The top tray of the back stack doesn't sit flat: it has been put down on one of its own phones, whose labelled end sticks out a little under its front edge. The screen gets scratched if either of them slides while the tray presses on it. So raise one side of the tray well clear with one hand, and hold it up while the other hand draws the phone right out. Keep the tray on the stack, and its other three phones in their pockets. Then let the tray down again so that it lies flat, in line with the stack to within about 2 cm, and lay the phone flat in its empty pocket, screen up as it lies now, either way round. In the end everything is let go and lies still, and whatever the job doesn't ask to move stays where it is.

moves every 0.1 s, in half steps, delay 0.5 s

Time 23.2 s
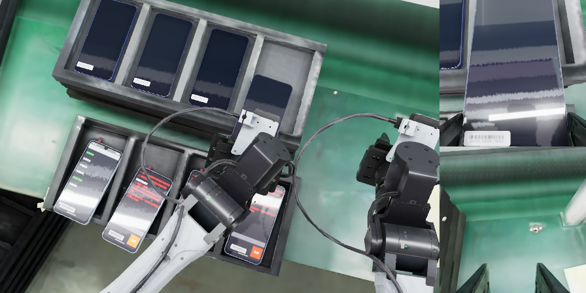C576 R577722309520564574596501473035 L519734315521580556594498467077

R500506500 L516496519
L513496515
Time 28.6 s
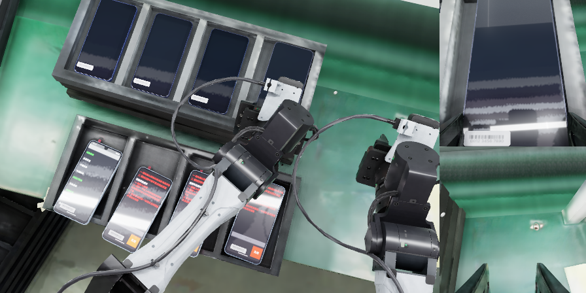C576 R576723309519565573597501474035 L531742333523574563595496470077

L499466506498498494490
L501468512499496490490
L503472512501496488490
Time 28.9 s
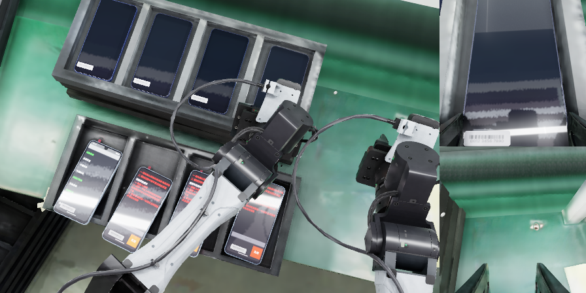C576 R576723309519565573597501474035 L529743332520576561595499470077

L503476514503496488490
L503476514503494488490
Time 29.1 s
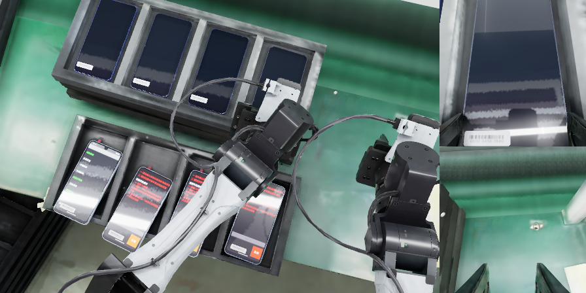C576 R576723309519565573597501474035 L528743332518578560595501469077

L503476512501494488490
L503476512501494488490
